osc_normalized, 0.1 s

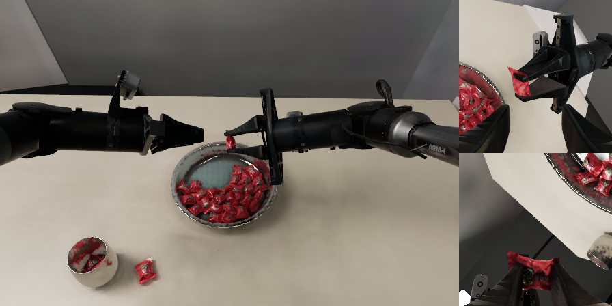R 380 -14 182, 16 91 -37, -76 -13 -64, 23. L 354 58 221, 25 -91 -32, -56 -40 72, 44. Camera 2 -6 581, 66 0 -75, 1 -100 1

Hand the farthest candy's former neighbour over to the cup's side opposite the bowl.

[-0.006, 0.008, 0.012, 0.028, 0.013, -0.013, 1.00, 0.007, -0.017, -0.009, -0.004, -0.003, 0.006, 0.12]
